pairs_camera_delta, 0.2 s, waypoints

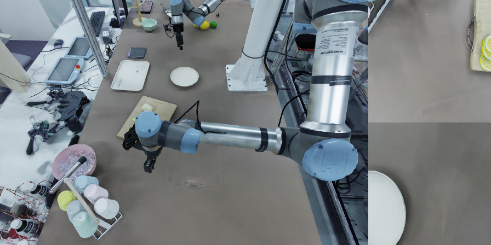R -29 -533 1492, 8 83 56, -20 -54 82, 87. L -120 149 864, -5 48 88, 26 -84 47, 88. Camera 1014, 0 -58 -81

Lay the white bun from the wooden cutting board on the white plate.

R: position x=+15 y=-104 z=-1 rotation rx=-0.3 ry=+0.0 rz=-0.1 grip=+1
